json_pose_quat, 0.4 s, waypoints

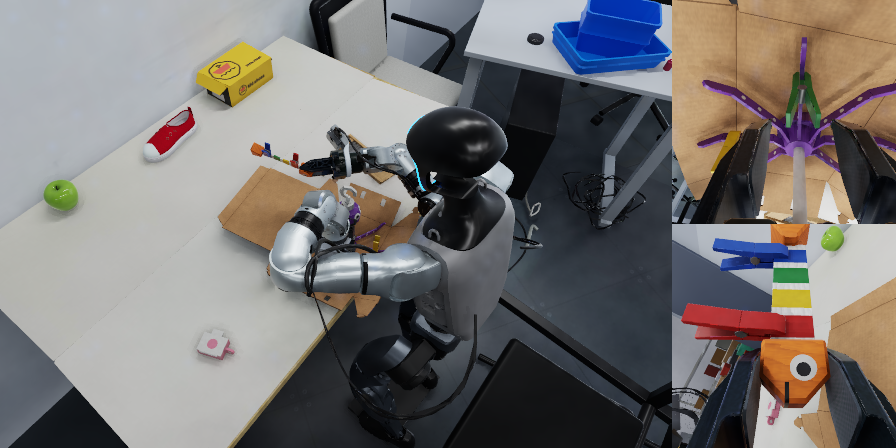R 369 -8 173, 67 74 -2, 36 -34 -87, 34. L 198 78 82, 5 -16 -99, 92 40 -2, 38. Camera -145 516 958, 37 -46 -81, -78 -63 0
{"right": {"position": [0.369, -0.008, 0.173], "rotation": [0.568, -0.709, 0.077, -0.410], "gripper": 0.034}, "left": {"position": [0.198, 0.078, 0.082], "rotation": [0.063, 0.547, 0.833, -0.054], "gripper": 0.038}}

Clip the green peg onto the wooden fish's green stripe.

{"right": {"position": [0.367, -0.010, 0.173], "rotation": [0.571, -0.707, 0.076, -0.410], "gripper": 0.020}, "left": {"position": [0.198, 0.078, 0.066], "rotation": [0.066, 0.548, 0.832, -0.051]}}
